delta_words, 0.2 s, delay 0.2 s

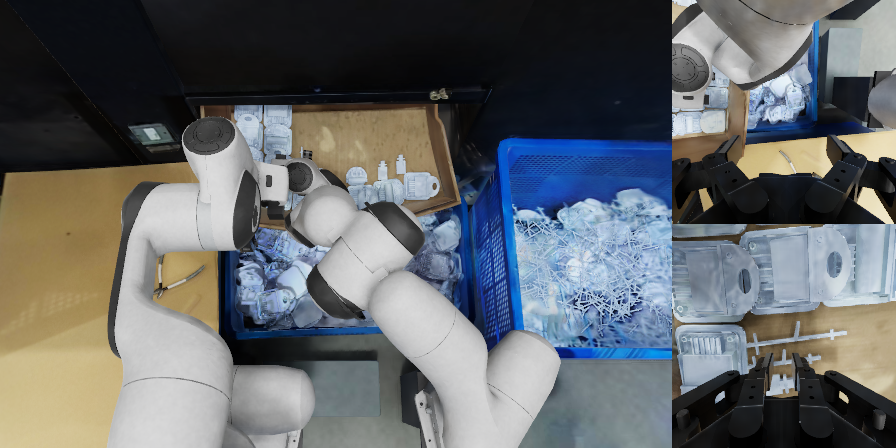R -95 1251 627, -1 88 48, 13 -47 87, 20. L -168 867 324, 1 100 -1, 1 -1 -100, 85. Camera 1622, -1 94 35, 100 1 0

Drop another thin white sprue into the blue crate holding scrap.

R left 5 down 13 away 8 tipaway 1 open 1
